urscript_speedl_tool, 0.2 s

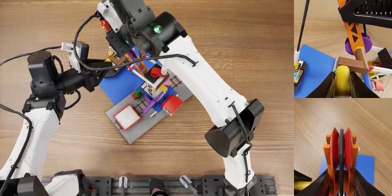R -96 605 385, -48 75 46, 68 -1 73, 27. L -129 661 320, 76 30 57, 64 -50 -59, 16. Camera 890, -1 95 31, 100 1 0

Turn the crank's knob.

speedl(in_tool([-0.001, 0.007, 0.001, 0.01, 0.00, 0.00]), a=5) # right
rq_move(193) # right
speedl(in_tool([0.021, 0.025, -0.003, -0.01, 0.00, 0.01]), a=5) # left
rq_move(217) # left
